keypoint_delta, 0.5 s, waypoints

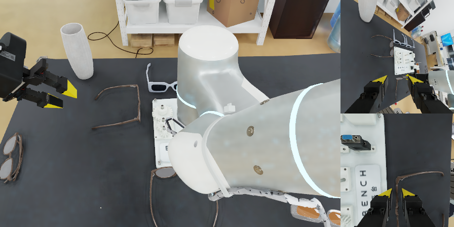R 62 633 370, 0 100 -6, 5 -6 -100, 18. L -219 421 405, 61 75 26, 78 -63 1, 43. Camera 685, 0 76 65, 100 0 0

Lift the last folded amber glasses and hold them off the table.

R502476500499500506500499496 L500500500503498500496503500
